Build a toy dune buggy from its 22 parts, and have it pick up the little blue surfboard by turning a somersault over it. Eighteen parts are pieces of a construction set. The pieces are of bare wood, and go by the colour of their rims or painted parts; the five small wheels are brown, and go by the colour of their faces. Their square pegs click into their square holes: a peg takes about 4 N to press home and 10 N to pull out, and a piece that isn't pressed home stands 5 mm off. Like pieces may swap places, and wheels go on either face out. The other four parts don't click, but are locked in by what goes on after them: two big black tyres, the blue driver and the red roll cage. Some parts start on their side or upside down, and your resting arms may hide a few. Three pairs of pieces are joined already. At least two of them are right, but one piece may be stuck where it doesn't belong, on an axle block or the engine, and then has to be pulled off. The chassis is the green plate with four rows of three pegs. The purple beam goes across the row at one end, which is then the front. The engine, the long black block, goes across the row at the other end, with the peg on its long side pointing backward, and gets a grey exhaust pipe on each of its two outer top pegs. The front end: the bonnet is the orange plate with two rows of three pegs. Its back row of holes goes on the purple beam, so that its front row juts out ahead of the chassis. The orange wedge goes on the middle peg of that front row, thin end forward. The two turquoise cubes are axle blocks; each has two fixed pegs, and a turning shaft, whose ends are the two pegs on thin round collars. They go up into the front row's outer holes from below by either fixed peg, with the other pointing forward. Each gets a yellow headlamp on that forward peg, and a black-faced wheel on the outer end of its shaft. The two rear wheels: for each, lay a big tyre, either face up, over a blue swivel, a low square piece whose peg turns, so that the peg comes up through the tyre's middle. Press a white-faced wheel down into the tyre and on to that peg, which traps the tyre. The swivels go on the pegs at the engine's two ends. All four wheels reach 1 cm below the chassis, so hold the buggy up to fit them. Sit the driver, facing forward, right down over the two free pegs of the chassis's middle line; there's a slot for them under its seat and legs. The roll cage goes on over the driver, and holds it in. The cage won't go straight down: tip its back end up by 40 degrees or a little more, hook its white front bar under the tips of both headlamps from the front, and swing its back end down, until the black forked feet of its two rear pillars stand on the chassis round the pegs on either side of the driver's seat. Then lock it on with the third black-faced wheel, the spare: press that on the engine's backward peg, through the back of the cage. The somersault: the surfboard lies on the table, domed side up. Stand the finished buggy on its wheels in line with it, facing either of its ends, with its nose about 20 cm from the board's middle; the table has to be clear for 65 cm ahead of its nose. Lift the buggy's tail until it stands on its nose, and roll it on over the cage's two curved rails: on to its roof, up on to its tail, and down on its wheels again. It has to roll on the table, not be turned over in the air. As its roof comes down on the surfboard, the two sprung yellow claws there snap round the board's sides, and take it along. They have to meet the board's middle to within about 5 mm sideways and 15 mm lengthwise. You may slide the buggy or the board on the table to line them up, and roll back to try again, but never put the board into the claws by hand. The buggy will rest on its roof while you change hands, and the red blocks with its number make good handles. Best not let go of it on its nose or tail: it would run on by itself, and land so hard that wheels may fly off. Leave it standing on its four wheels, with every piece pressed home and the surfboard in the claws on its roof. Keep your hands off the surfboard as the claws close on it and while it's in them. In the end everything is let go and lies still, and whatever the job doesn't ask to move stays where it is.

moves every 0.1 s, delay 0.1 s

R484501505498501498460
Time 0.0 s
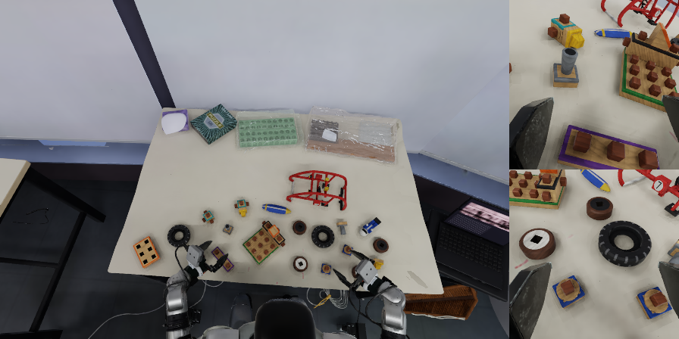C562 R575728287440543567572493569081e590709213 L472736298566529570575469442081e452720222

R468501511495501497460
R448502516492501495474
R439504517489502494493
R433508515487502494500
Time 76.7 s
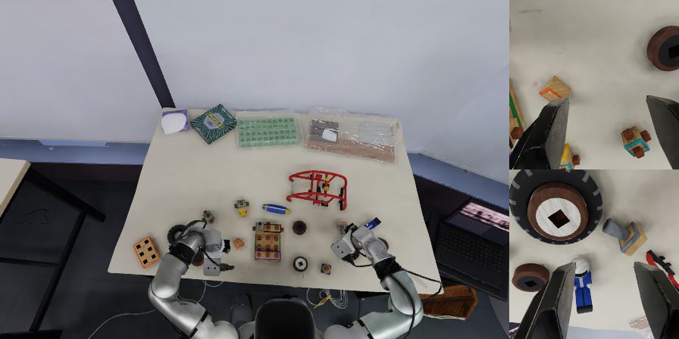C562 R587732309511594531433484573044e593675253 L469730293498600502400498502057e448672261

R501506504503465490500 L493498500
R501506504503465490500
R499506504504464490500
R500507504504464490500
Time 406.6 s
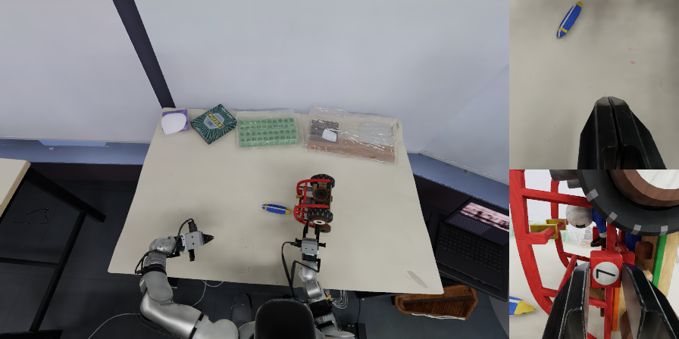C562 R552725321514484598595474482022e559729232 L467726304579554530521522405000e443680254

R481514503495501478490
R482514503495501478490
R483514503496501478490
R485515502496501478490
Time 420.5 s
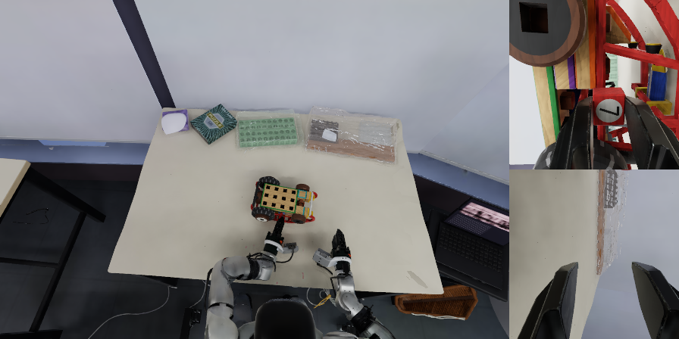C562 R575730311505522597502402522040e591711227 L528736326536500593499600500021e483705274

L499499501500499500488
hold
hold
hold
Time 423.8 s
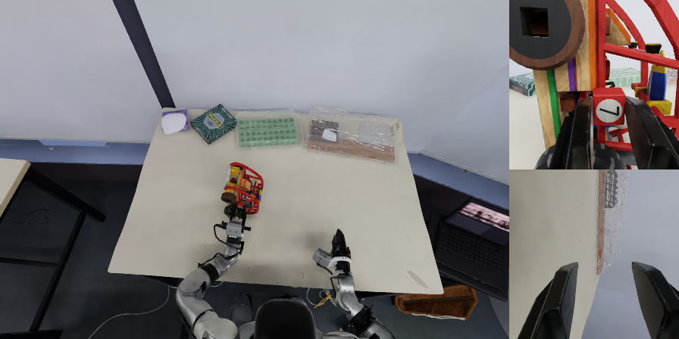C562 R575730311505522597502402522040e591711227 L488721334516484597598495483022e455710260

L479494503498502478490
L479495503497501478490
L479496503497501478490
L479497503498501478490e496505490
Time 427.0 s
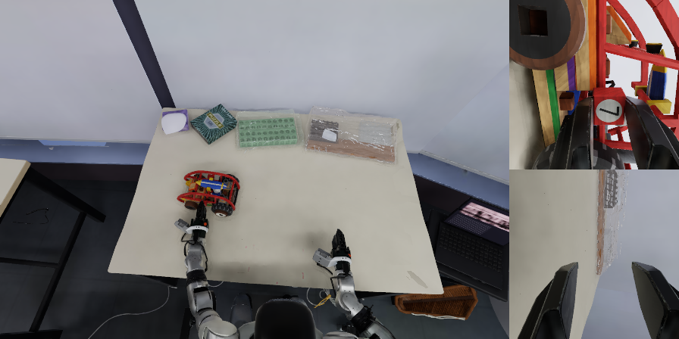C562 R575730311505522597502402522040e591711227 L452736341502501600499400501021e462721253

L504501500
L503501500
L503501500
L503501500
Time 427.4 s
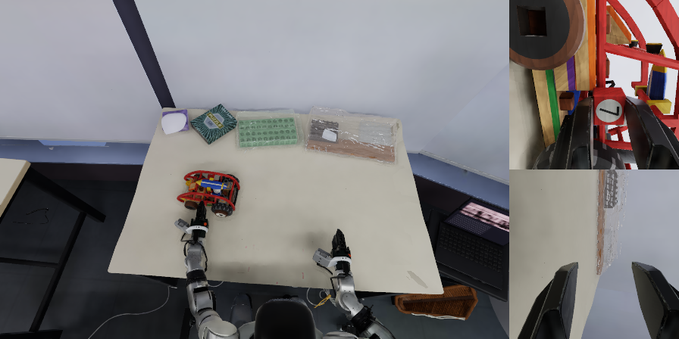C562 R575730311505522597502402522040e591711227 L452736341502501600500400501021e462721253

L503501500
L502501500
hold
hold
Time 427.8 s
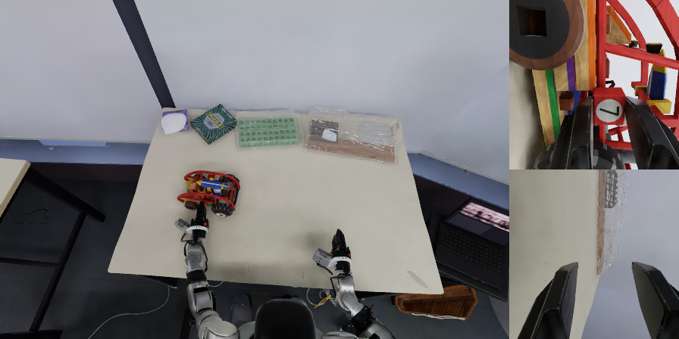C562 R575730311505522597502402522040e591711227 L452736341502501600500400501021e462721252

L501500500499500500520
L501499500498500500520
L500496495496500500514
L496490491495499500500
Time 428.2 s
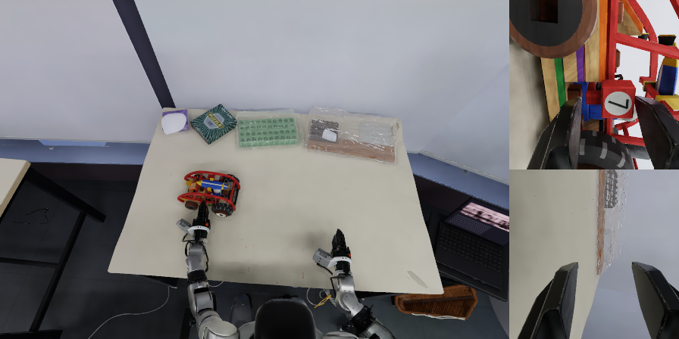C562 R575730311505522597502402522040e591711227 L454738340504506600500400506039e463722251

L495486483494498500500e507513481
L494484478493497500500e510514480
L493480471495498501500
L489475468496498503500
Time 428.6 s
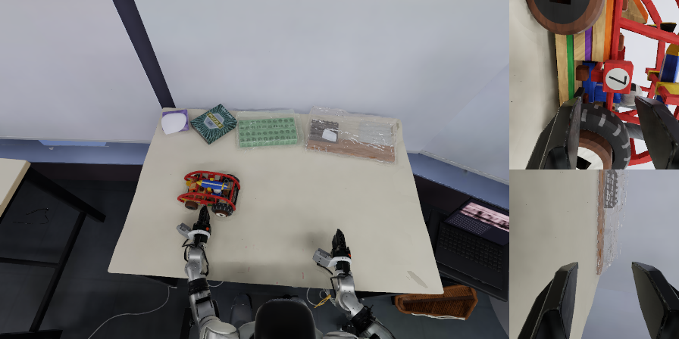C562 R575730311505522597502402522040e591711227 L454737332504518598499402518039e465726244

L494468467498499501500
L496462467498499500500e514509487
L496461472e524508503
L494465476499498501500
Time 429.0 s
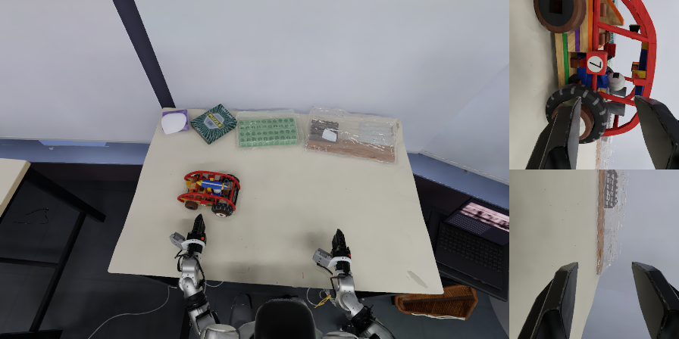C562 R575730311505522597502402522040e591711227 L454727321505524597498403524039e468729239

L492477485500498503500
L493490491
L495498496
L498497499
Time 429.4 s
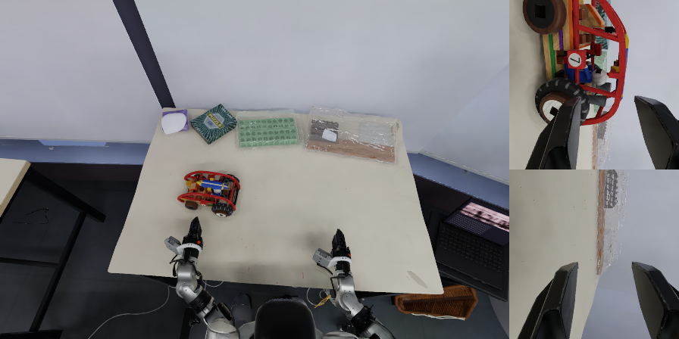C562 R575730311505522597502402522040e591711227 L453722318503524597500403524039e474730242

L498497500
L499497500
L499497500
L499498500
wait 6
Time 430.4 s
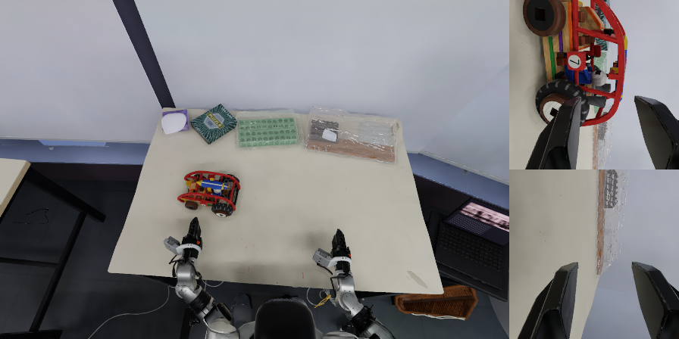C562 R575730311505522597502402522040e591711227 L452722318503524597500403524039e474730242

hold
hold
hold
hold
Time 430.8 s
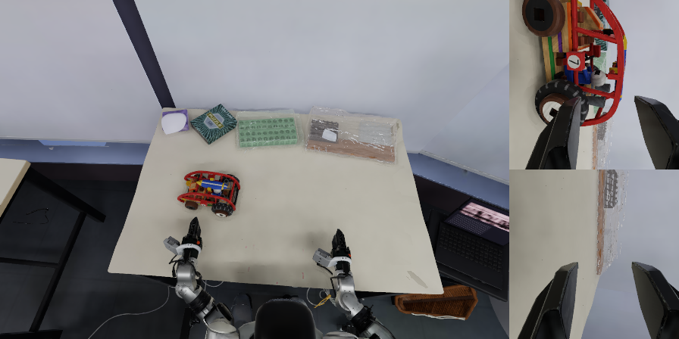C562 R575730311505522597502402522040e591711227 L452722318503524597500403524039e474730242

hold
hold
hold
hold
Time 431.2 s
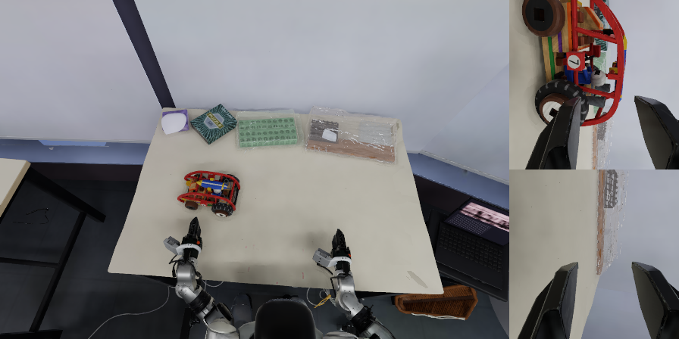C562 R575730311505522597502402522040e591711227 L452722318503524597500403524039e474730242

hold
hold
hold
hold
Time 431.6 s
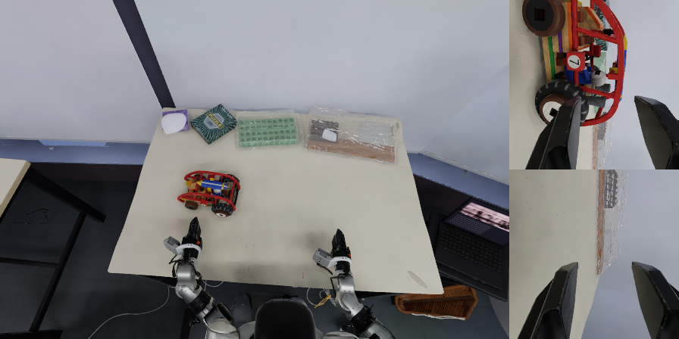C562 R575730311505522597502402522040e591711227 L452722318503524597500403524039e474730242

done
